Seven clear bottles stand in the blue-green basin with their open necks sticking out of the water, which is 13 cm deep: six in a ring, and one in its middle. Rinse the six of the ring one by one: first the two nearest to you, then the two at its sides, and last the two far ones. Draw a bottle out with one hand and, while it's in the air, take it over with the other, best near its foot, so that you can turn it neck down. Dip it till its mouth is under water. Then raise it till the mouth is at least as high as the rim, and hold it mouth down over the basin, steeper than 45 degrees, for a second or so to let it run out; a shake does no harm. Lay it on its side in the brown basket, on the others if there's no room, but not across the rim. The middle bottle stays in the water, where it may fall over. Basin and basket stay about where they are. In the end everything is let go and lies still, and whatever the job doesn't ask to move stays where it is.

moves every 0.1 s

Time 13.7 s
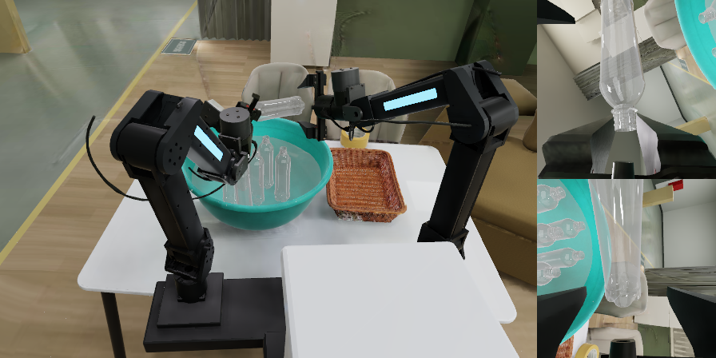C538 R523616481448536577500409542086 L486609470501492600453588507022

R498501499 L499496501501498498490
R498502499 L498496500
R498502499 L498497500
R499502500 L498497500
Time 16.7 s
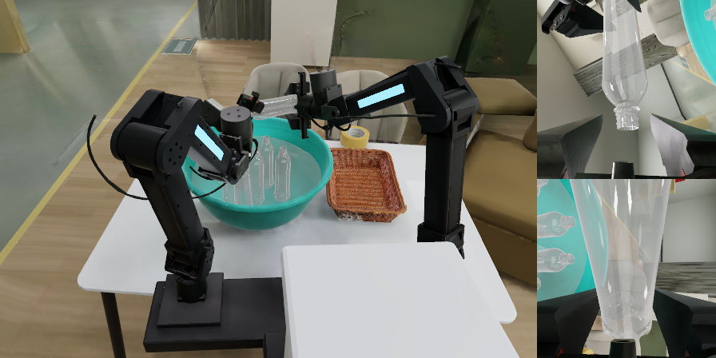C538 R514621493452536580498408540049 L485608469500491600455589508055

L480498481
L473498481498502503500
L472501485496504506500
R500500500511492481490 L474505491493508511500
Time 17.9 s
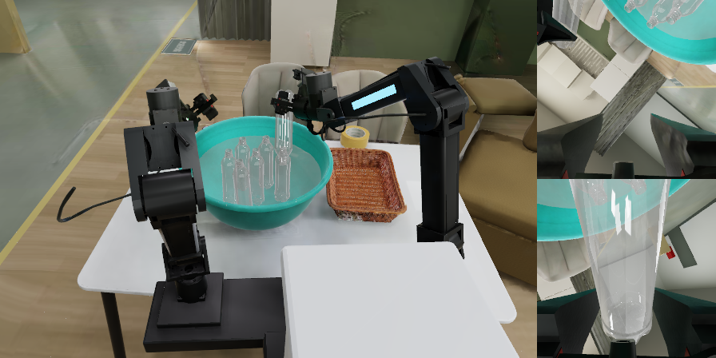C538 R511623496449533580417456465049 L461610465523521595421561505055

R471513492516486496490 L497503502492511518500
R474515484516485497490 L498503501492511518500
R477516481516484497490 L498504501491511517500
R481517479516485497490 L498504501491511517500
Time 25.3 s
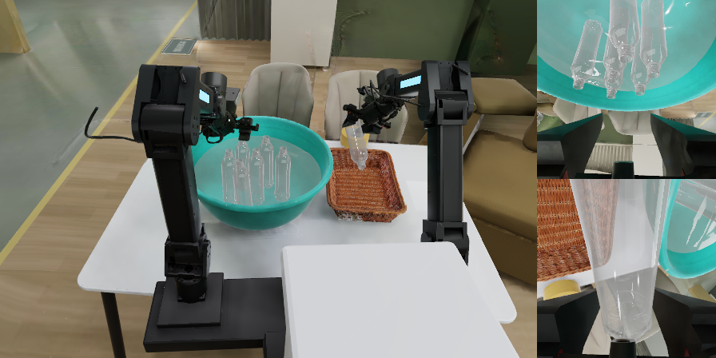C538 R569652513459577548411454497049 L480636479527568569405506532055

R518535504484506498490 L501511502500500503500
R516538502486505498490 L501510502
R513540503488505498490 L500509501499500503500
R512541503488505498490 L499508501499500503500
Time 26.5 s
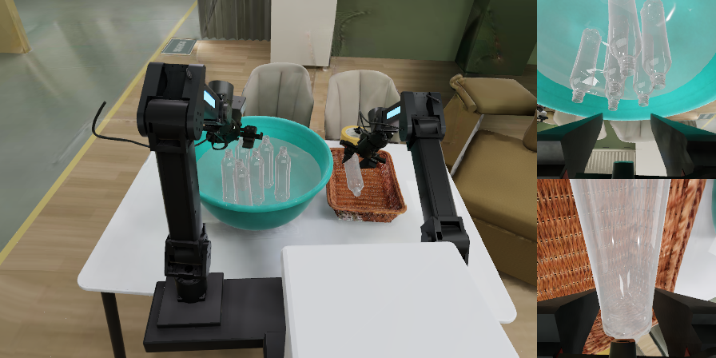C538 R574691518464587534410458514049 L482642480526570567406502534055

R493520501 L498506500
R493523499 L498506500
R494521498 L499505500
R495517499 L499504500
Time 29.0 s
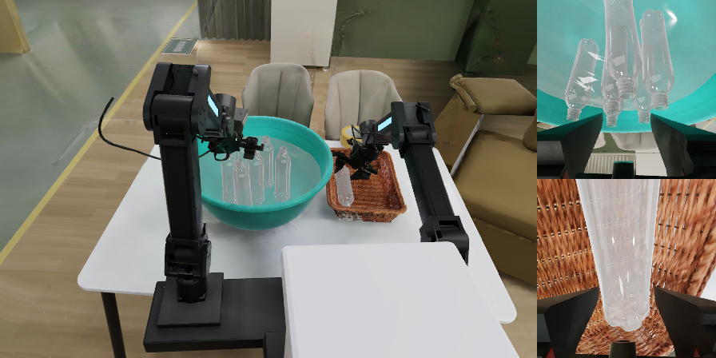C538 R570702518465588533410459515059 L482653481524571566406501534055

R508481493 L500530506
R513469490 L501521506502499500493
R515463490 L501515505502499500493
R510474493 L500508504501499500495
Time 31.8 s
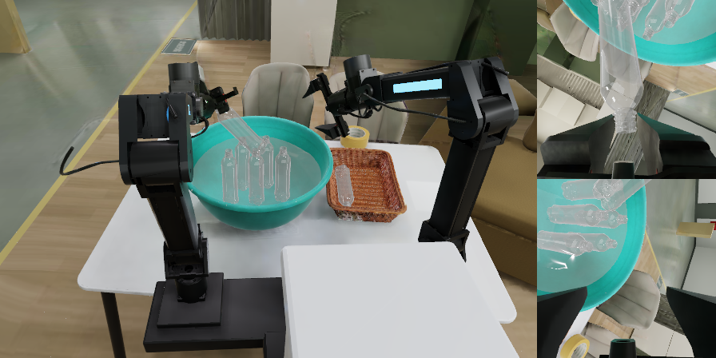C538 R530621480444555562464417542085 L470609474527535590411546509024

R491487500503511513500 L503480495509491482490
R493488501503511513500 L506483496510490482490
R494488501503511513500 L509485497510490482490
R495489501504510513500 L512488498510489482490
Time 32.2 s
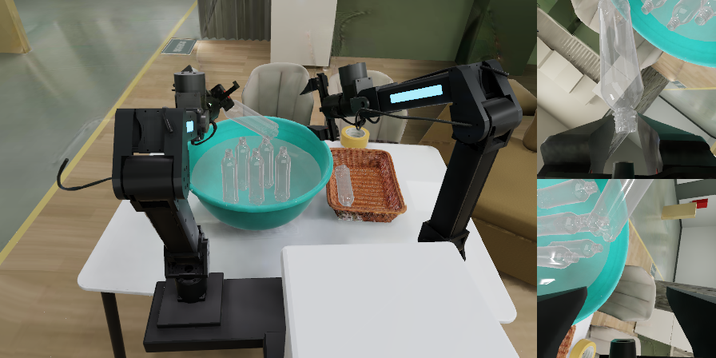C538 R527619480445546570483412544085 L474605472522520595423563505024

R495489502504510512500 L514490499510489482490
R495490502503508510500 L512495498510489481490
R495490502503507508500 L509500496511488481490
R496493501502504505500 L509503495510489483490
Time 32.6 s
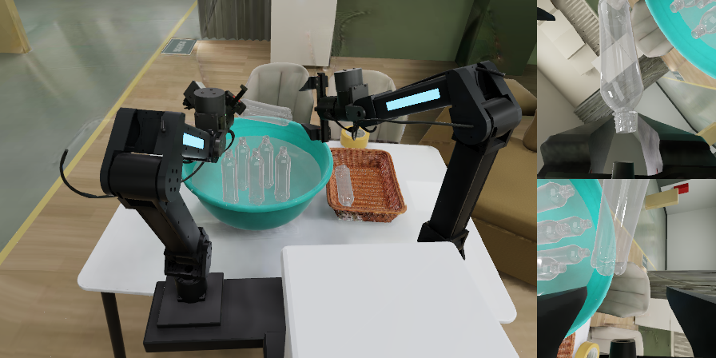C538 R524617480447538576496410543085 L479607470513506599438579503024

R496495501501502503500 L508502496510490485490
R497497501 L506499497508492487490
R498496501 L505497499506494491490
R498495501 L505496500505495494490
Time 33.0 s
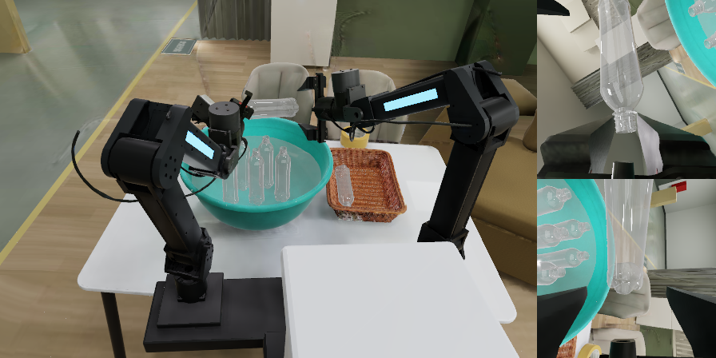C538 R523617480447537576498410543085 L483608470504497600449586505024

R499495501 L505498500503496495490
R499496501 L505498500503497496490
R499496501 L505499501503497496490
R498496501 L506499501503497496490
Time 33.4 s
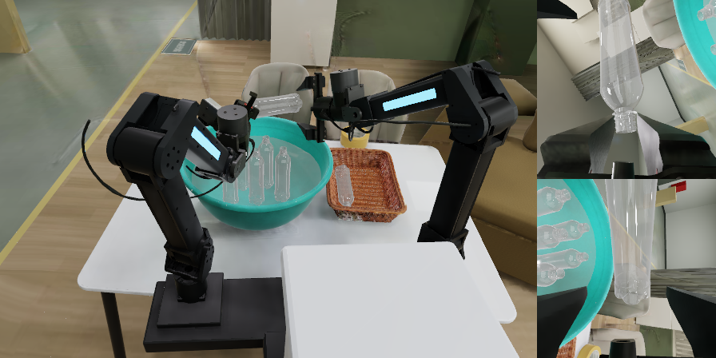C538 R522617480447537576498410543085 L485609470501494600453588506024

R499496501 L504498500502498497490
R500496501 L501497499
R501496501 L499498500
R501496501 L499498500
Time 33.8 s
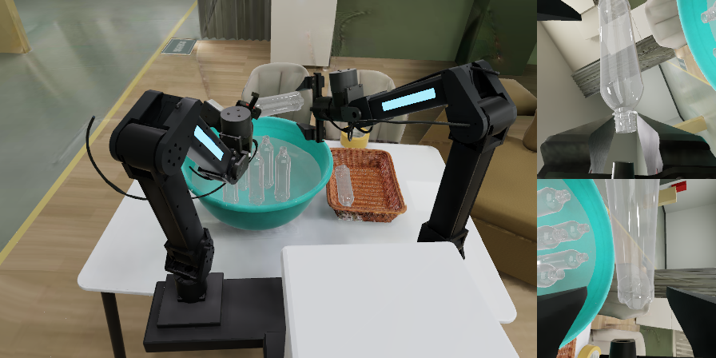C538 R522617480447537576498410543085 L486609470500493600455589507024

R500496500 L499498500
R500496500
R500497500
R501497500
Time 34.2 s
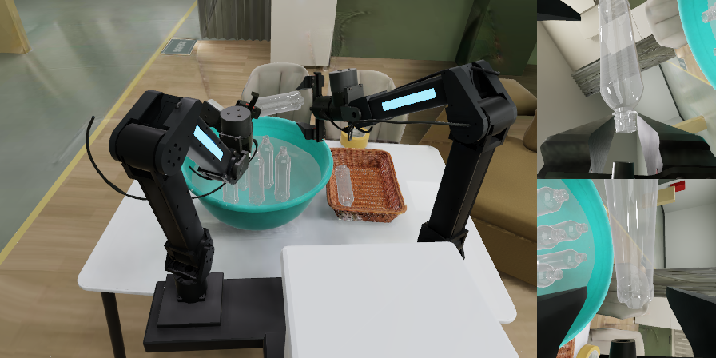C538 R522617481447537577499410543085 L486608470500492600455589507024

R500498500
hold
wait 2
R493501511502502499500
R486502523503503497500
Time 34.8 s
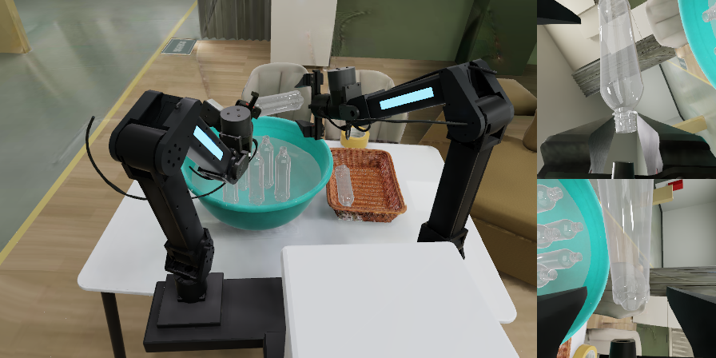C538 R520616483449535578499409541085 L486608470500492600455589507024

R484507526503503496500
R486510524502502496500
R489509519
R491508514
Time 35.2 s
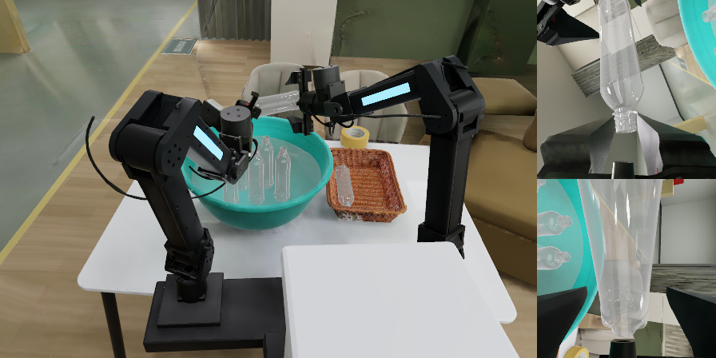C538 R515618492452535580496408538085 L486608470500492600455589507024

R495506507500500500460
R498504502499500500460
R499503501499500500460
R499503500499500500460
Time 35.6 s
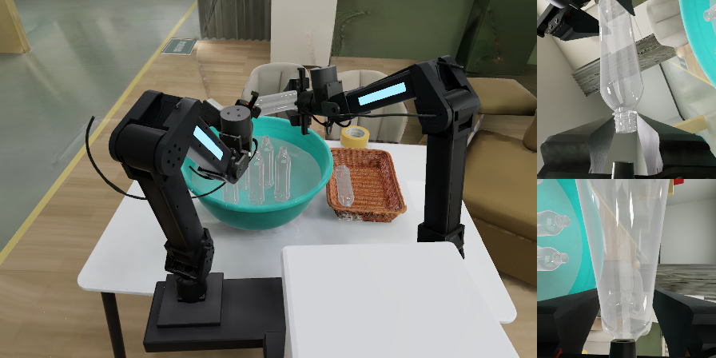C538 R514619493452535580496408538049 L486608470499492600455589507024

R499503500499500500460
R499503500499500500460
R499503500500500500460
R500502500 L501501500500500500533
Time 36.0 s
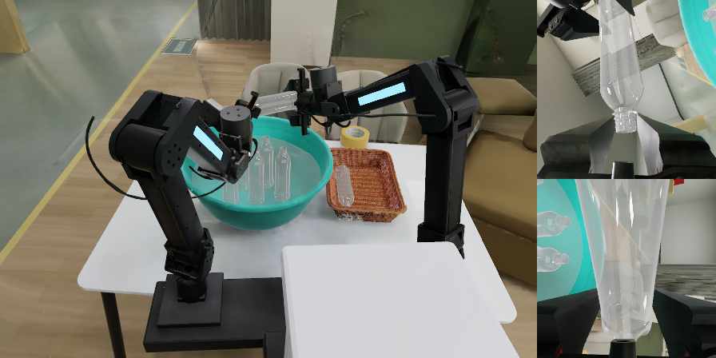C538 R514619493452535580496408538049 L486608470499492600455589507027

L500500500500500500533
L500500500500500500526
L500500500500500500507
hold
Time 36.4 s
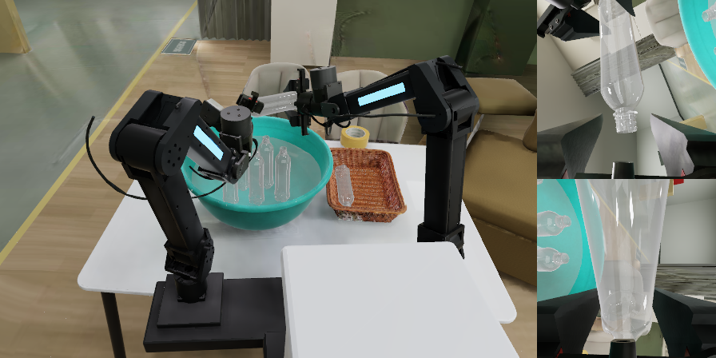C538 R514619493452535580496408538049 L486608470499492600455589507055

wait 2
L490499490
L480497481
L473499481498502503500
L472503485496504506500
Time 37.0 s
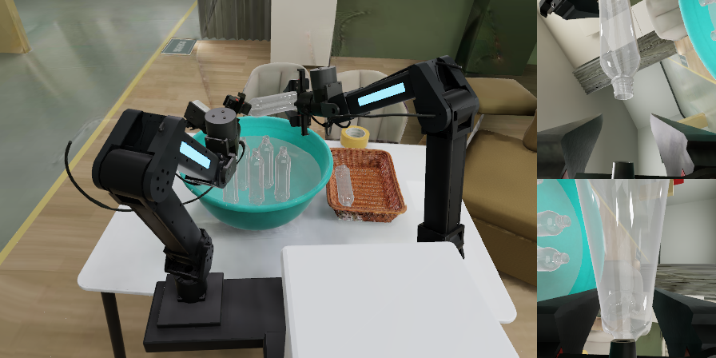C538 R514619493452535580496408538049 L477606464499491600454589507055

R500500500511493481490 L473506491492507511500
R500500500523485462490 L475508495490510515500
R500500500530480451490 L479508499490512517500
R500500500532478448490 L483507501490513518500
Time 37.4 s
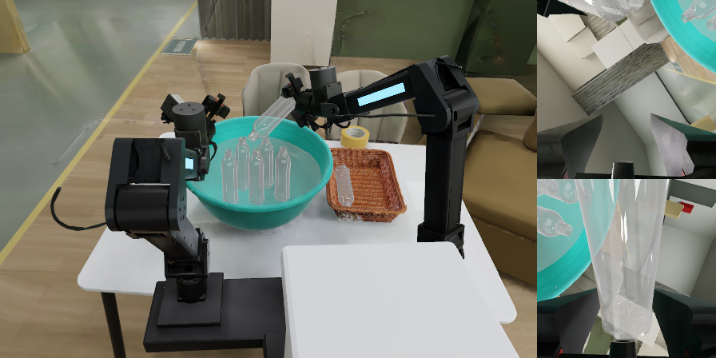C538 R515619494452535581451413508049 L466607463510503599440580504055

R500499501532478447490 L487506502491512518500
R500499501532478447490 L489506502491512517500
R485500501524482466490 L492506503491512517500
R471501501514486485490 L494505503492511518500
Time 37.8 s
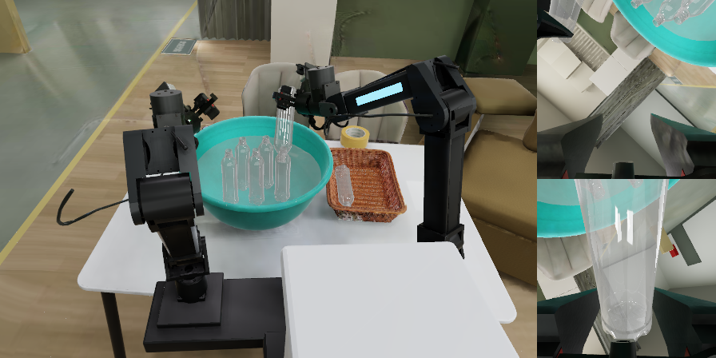C538 R512619495451534580417454468049 L461610464521518596425566504055

R464505496511485496490 L496505502492511518500
R463507492511483499490 L496504502492511518500
R468511487512482499490 L496504502491511518500
R471515483513481499490 L497504501491511518500
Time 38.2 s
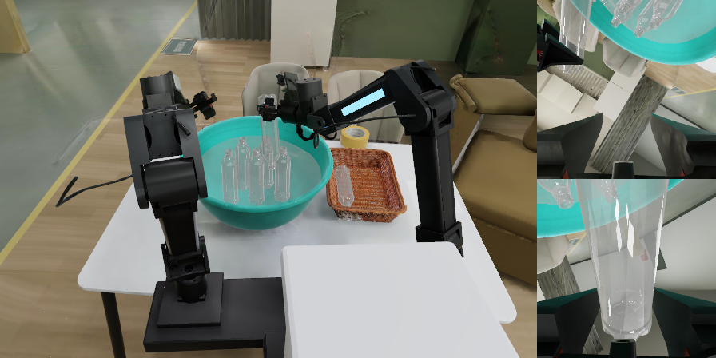C538 R499624492435526572425463446049 L460611466528533590413549509055

R475516480513480499490 L497505501491511517500
R478516479513480499490 L497505501491511517500
R481518477512481500490 L497505501491511517500
R484521476512482500490 L497505501492510517500
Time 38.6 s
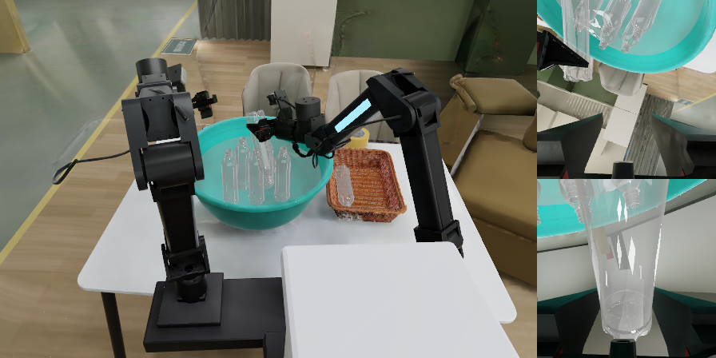C538 R492632485420518558440473425049 L459612467531549581406531517055

R491527483508488500490 L497505502492510518500
R496530490504494501490 L498505502491510518500
R500532494 L498505503493508514500
R502533495 L498507503494506511500
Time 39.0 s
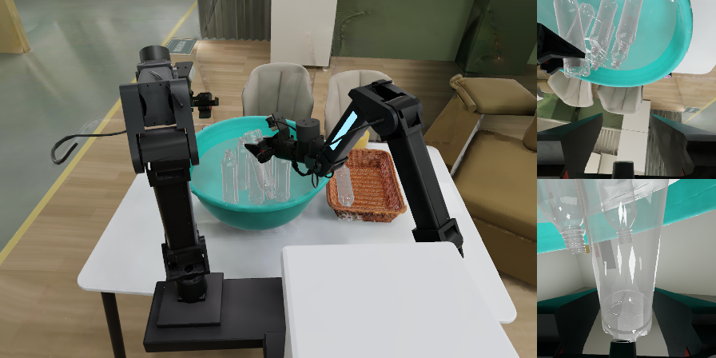C538 R491645481417516553445477420049 L458614469528562573404514525055

R501519496 L498504502497503506500
R500505498 L499501501499502503500
R499496499
R499498499
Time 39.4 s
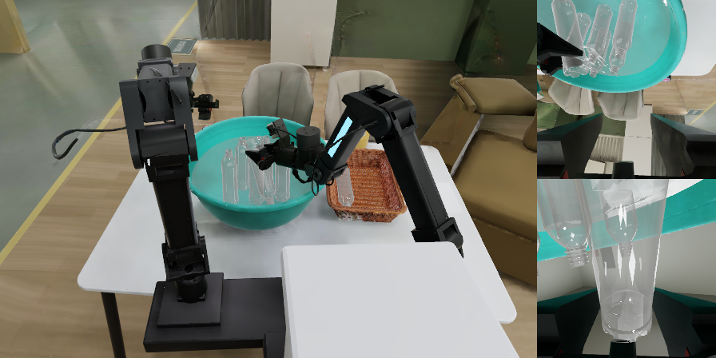C538 R491649480416515553445477420049 L458615469528565571405511528055

R499484501
R498469504
R498467505
R501469506
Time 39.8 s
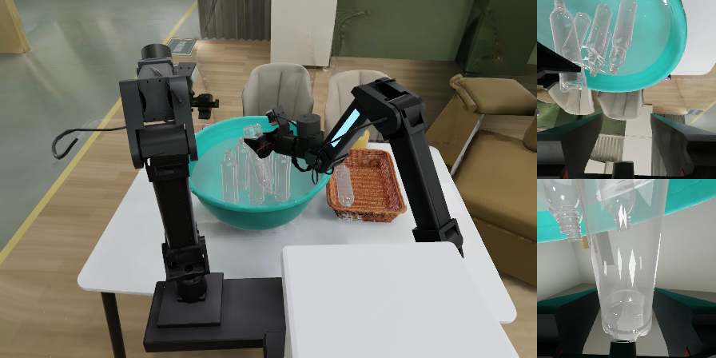C538 R490639482416514552446478419049 L458615469528565571405511528055

R504470506
R504471505
R506471506
R508474506
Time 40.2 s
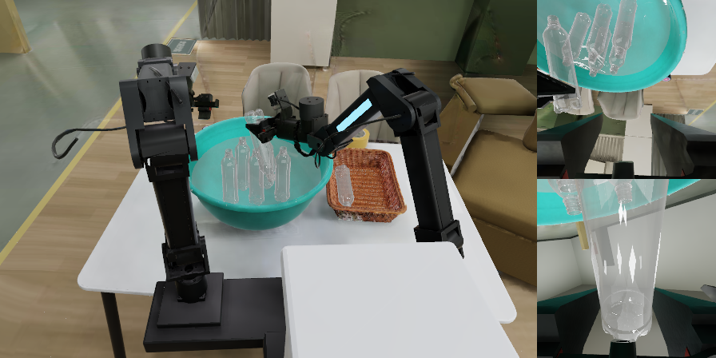C538 R492628484416514552446477419049 L458615469528565571405511528055

R509473507
R505483504
R505489503
R507490504
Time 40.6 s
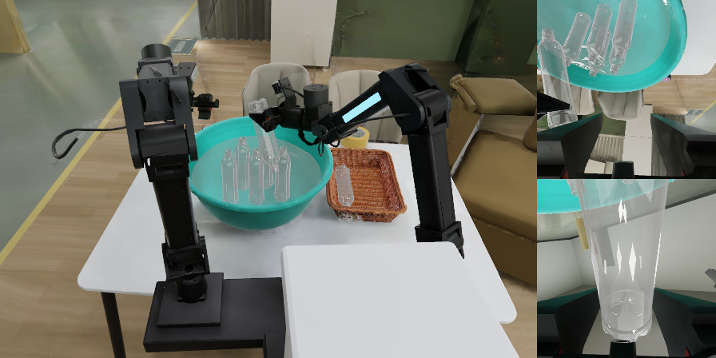C538 R494622486416515552446477419049 L458615469528565571405511528055

R508486505
R507487504
R505490502
R504491502
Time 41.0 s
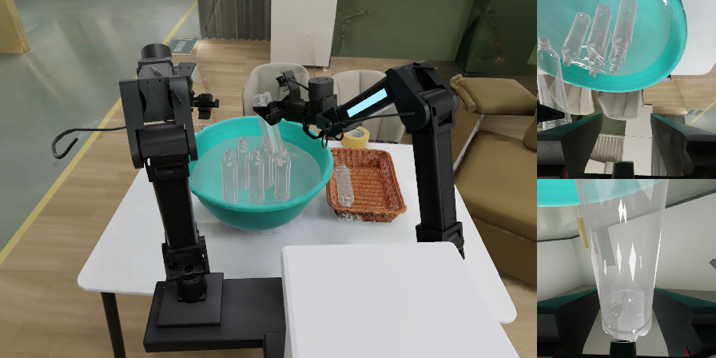C538 R497618488416515552446477419049 L458615469528565571405511528055

R504491502
R504490502
R504490502
R503493501
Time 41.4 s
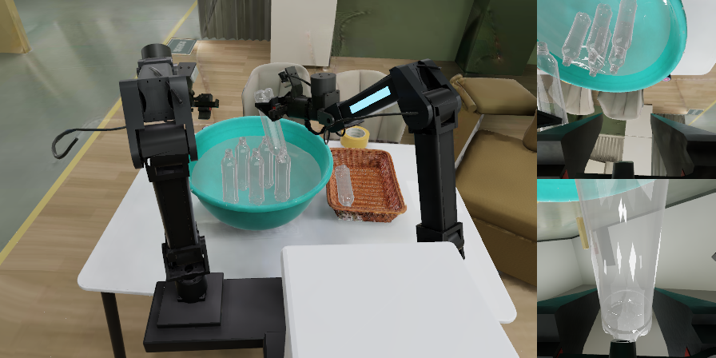C538 R498616489416515552446477419049 L458615469528565571405511528055

R502496500
R501497500
R501497500
R501497500
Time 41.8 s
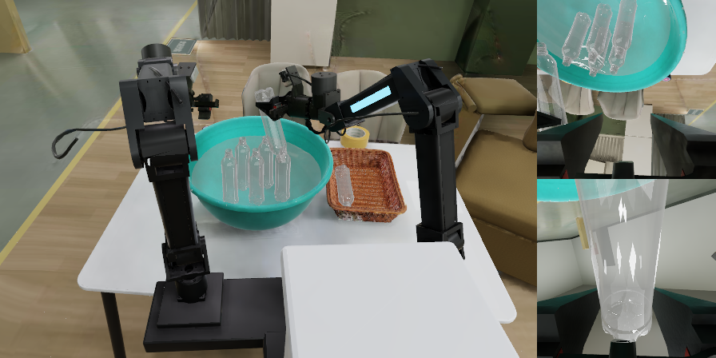C538 R498615489416515552446477419049 L458615469528565571405511528055

R500497500
R500498500
hold
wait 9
R514503505499502499490
